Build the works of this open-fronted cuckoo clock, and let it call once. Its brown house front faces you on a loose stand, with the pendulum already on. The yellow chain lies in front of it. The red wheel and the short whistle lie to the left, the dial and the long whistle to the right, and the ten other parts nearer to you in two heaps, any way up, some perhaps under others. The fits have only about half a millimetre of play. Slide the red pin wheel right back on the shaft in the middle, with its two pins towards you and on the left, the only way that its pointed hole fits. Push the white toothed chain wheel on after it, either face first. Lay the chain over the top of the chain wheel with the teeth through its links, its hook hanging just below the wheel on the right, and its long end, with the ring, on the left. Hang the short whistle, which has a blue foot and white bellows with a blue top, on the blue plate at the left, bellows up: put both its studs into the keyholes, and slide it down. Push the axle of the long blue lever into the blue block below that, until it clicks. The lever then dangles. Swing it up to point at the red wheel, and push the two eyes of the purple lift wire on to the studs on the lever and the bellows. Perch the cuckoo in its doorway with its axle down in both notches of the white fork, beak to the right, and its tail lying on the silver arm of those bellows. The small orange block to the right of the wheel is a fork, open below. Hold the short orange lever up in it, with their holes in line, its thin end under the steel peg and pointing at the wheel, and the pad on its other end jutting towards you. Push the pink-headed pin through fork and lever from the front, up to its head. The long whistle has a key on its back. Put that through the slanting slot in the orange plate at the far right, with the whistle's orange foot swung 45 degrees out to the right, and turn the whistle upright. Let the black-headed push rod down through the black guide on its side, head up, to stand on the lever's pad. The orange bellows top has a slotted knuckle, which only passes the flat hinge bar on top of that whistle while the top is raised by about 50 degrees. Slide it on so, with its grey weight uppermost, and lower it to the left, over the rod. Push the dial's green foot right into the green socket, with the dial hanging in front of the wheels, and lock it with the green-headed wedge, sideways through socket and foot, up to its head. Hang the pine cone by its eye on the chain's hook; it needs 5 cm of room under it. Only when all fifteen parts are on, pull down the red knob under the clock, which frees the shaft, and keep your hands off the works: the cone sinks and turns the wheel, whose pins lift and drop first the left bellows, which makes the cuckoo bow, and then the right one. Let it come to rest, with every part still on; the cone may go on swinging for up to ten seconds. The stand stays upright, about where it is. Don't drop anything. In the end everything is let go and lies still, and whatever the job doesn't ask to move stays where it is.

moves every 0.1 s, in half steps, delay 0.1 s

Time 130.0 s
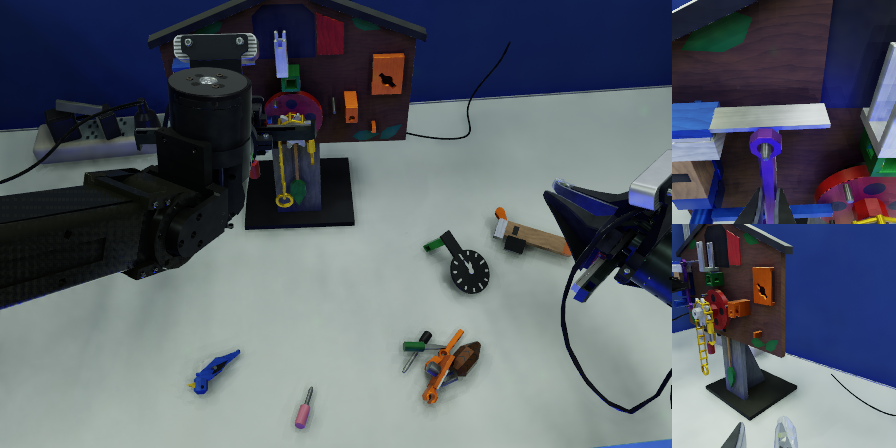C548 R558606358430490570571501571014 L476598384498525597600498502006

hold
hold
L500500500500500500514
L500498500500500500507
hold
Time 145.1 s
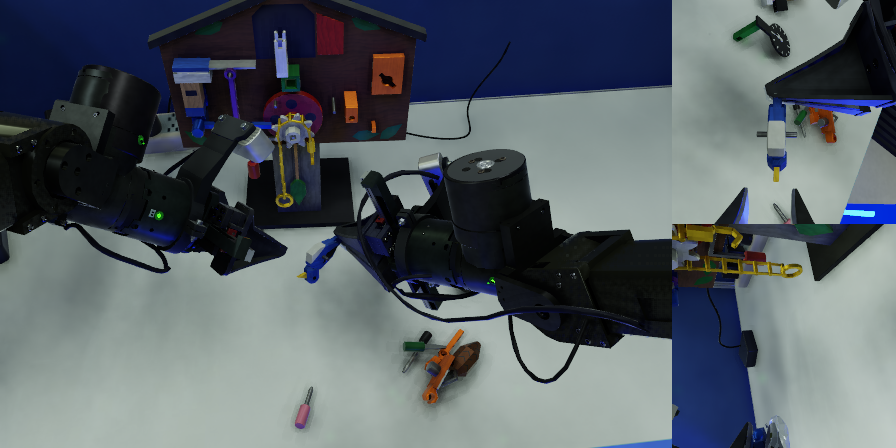C548 R505616352428543555541590484007 L488609342575563521555459427020

hold
hold
hold
hold
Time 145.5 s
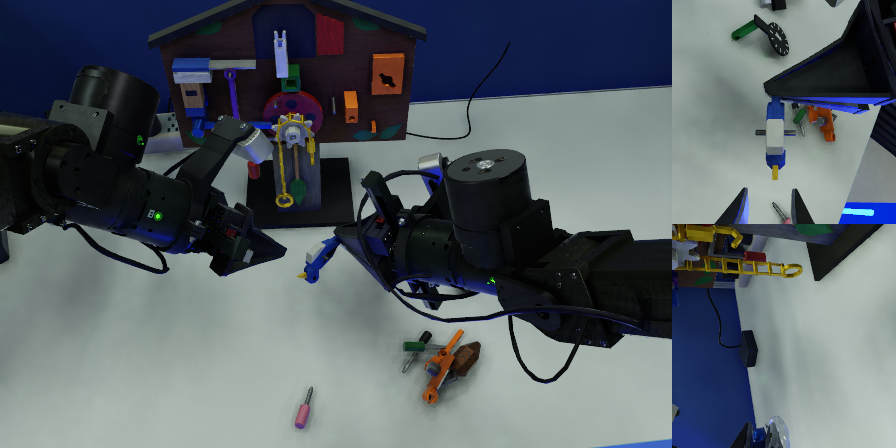C548 R505616352428543555541590484007 L488609342575563520554459427020

hold
R498498504506500497495 L493504511502496498500
R495496508513498491495 L488506523507492495500
R490488517526498483495 L469510545515484489500
R485482525539498474495 L456512562522478484500
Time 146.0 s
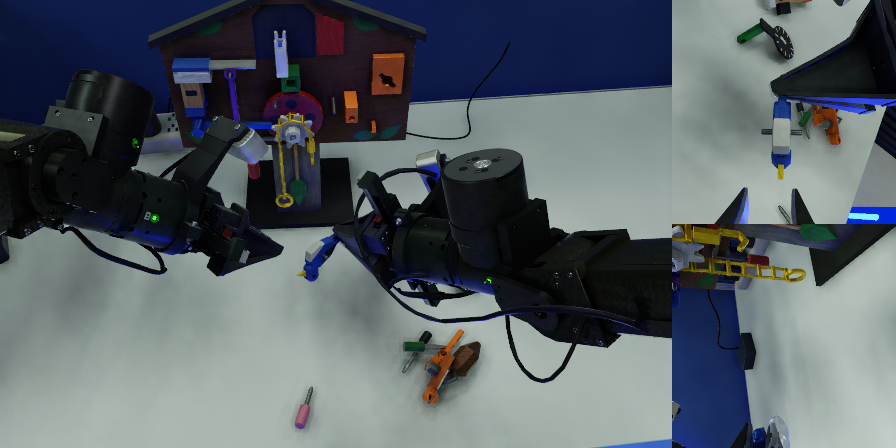C548 R504615354429542557546589491007 L485611345576560525556460427020

R483476528548498465495 L434508572530474479500
R485474533554498459495 L422502573536472478500
R485472533555498455495 L411494561540470478500
R485472531555498453495 L409488549542472480500
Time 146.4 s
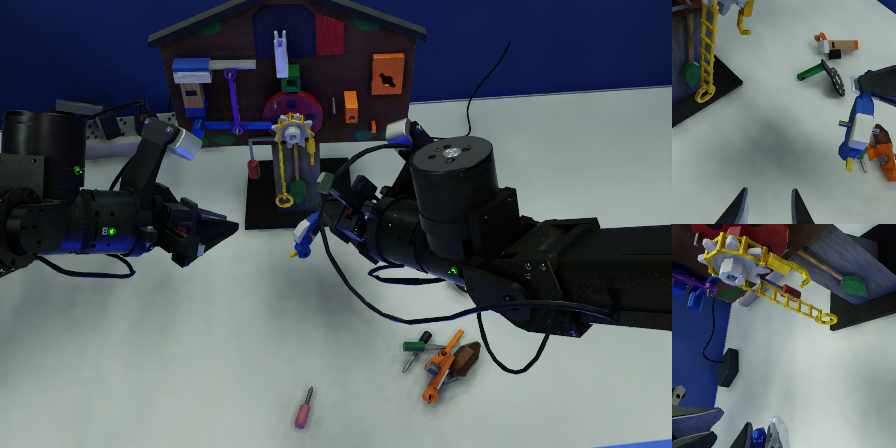C548 R500610359437538568565574519007 L470615356575543550565466432020

R485468529553500451495 L408482531544474482500
R485466527553502449495 L406478517544476486500
R486466523552504447495 L408472497543478488500
R488464521550506447495 L411468481545478492500
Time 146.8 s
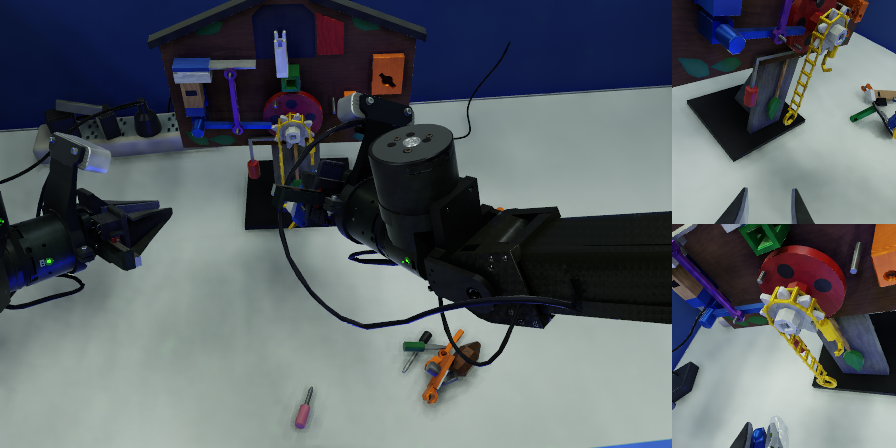C548 R495604363447531579582541539007 L452614359568521570573476436020

R490464519546506444495 L417466463545480496500
R490462517546508442495 L422464452544480498500
R490462515542510440495 L439464448540484500500
R488462515540512440495 L453466447536486504500
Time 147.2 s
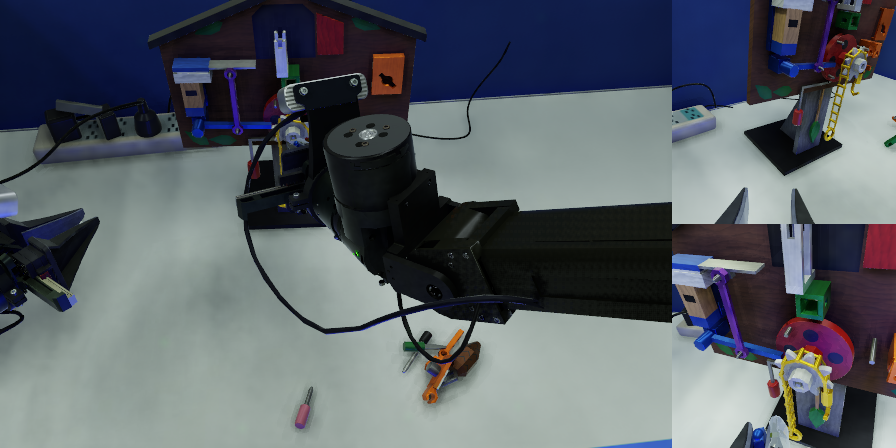C548 R491596366459522589591498542007 L437611350559501581581490442020

R490460521538514440495 L470474459526490503500
R489460525534516439495 L479480470518492502500
R489458531533518437495 L489488487510494501500
R486458535531518435495 L494494497
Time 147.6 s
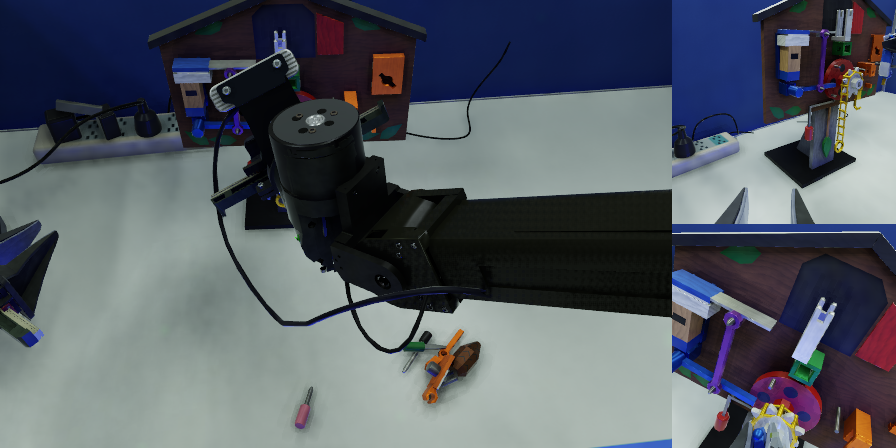C548 R487589370474513596585456530007 L433607344556492582583499444020

R489462533525520434495 L496498502
R491464529521522434495 L496498502
R492468523517524433495 L496498502
R492474521513526431495 L496498502
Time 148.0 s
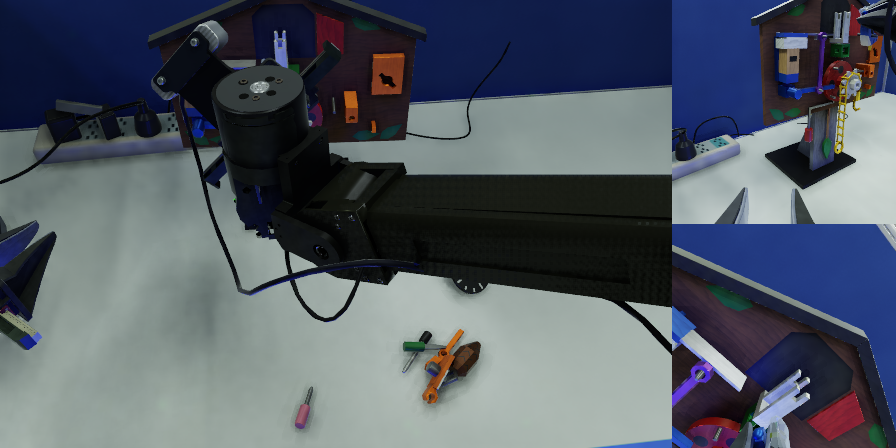C548 R482581376490505599563423511007 L433607344556492582583500444020

R496478518509526431495 L496498502
R499480514505528430495
R499482512501528434495
R499486508496526437495
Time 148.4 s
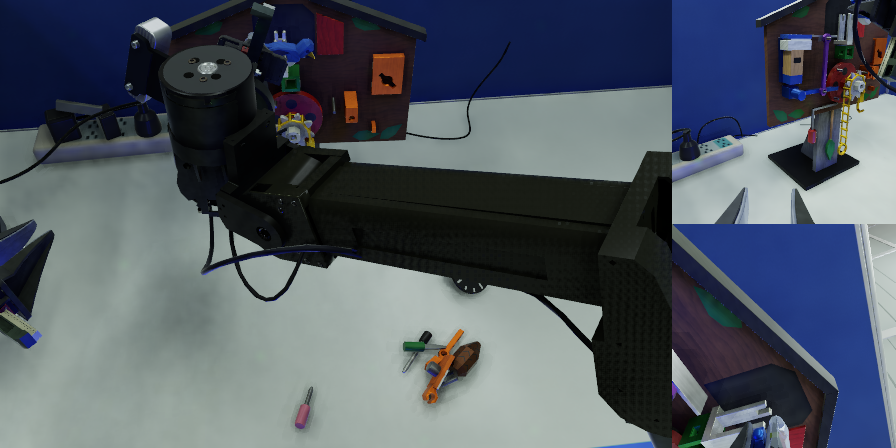C548 R480578380508501600527404498007 L433607344555491583584499445020

R501490514495522449495
R500494520494518459495
R501500526495510473495
R501502528495504485495
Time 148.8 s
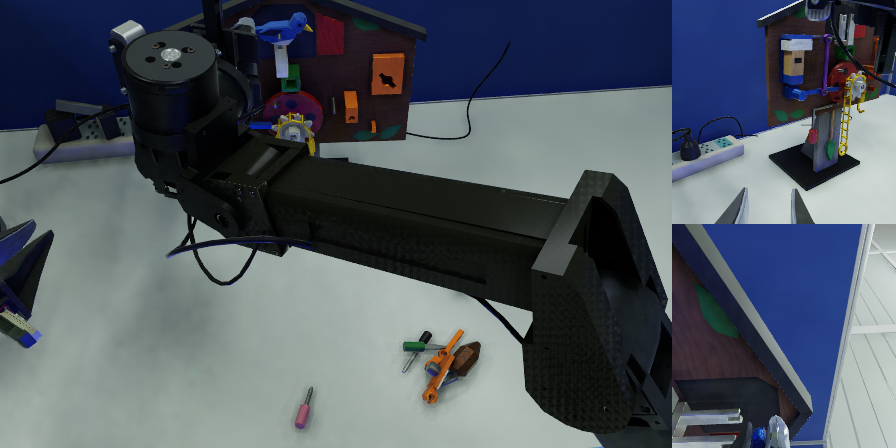C548 R478577382518499598502400499007 L433607344555491583584499445020

R503502526497502494495
R502502522
R499502514
R497502510
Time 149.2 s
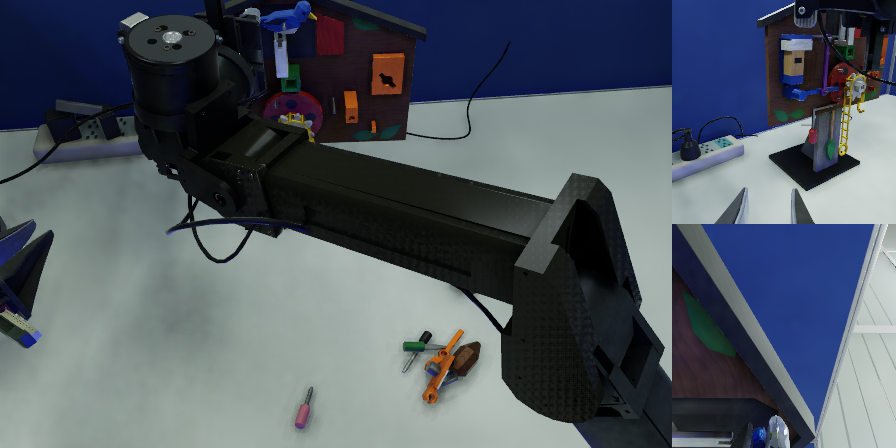C548 R480577387521500598499400500007 L433607344555491583584499445020

R496500504
R498502504
R498500502
hold
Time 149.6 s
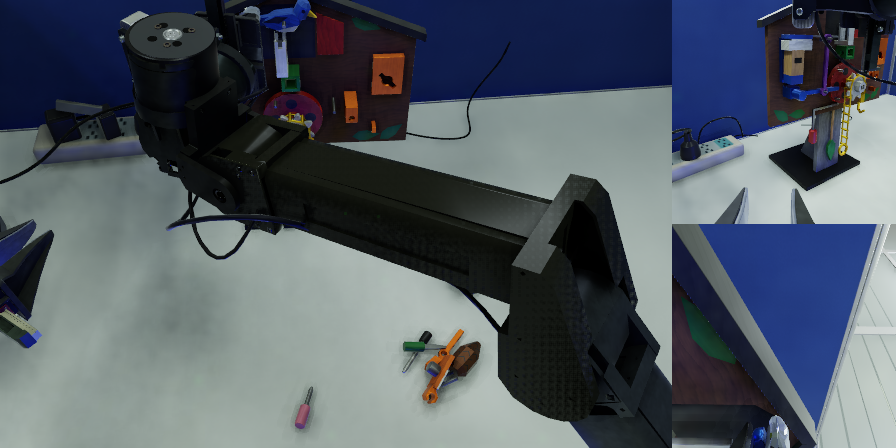C548 R479577388520500598499400500007 L433607344555491583584499445020

hold
hold
hold
hold
hold
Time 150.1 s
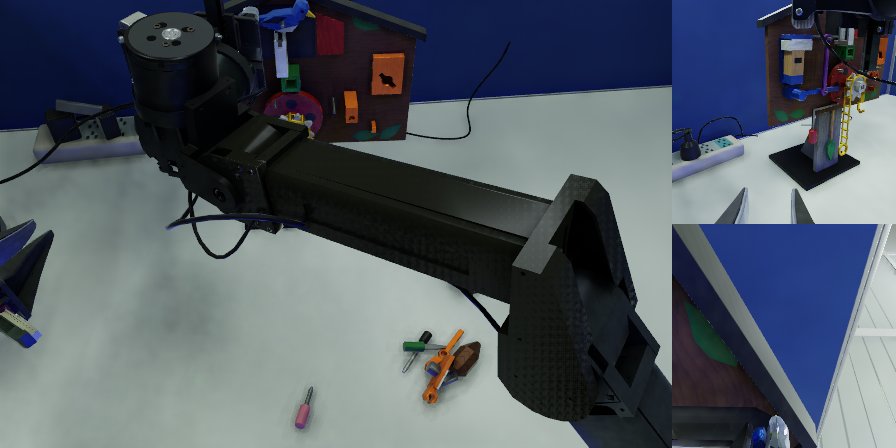C548 R479577388520500598499400500007 L433607344555491583584499445020

hold
R500502500
hold
R500504500
R500506500502502502495
R498508500
R500510500
R502508498
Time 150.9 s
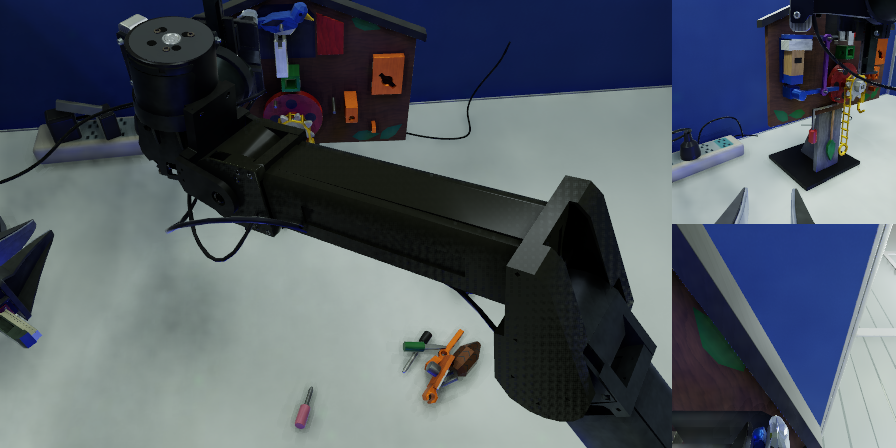C548 R478578388520500598500400500007 L433607344555491583584499445020

R502506498500504502495
R502508498
R502508498
R502508498
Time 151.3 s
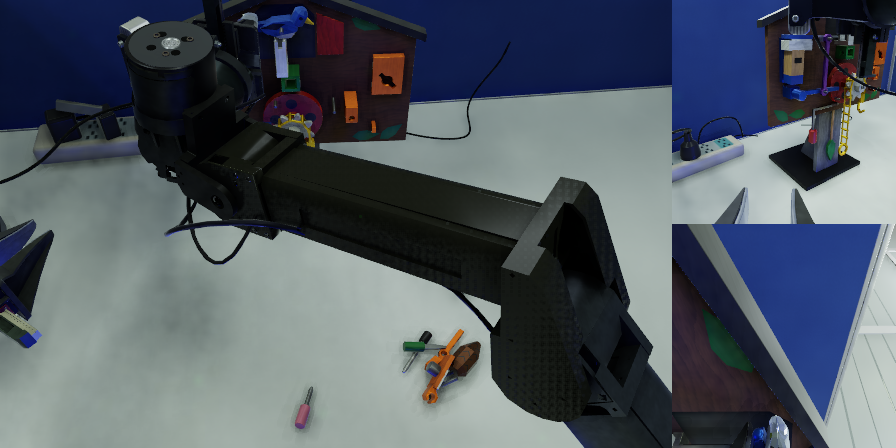C548 R478579388520500598501400499007 L433607344555491583584499445020

R500510498
R500510498
R500510498
R500510498
